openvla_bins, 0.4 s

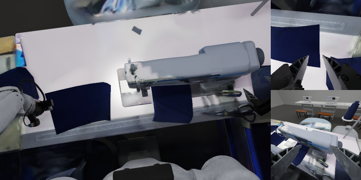R 390 -17 786, -40 -58 71, 88 -47 11, 82. L -378 80 1037, 15 16 98, -94 32 9, 41. Camera 1108, 0 -18 -98

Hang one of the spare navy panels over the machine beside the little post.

128 128 128 128 128 128 253 130 134 149 128 128 128 124
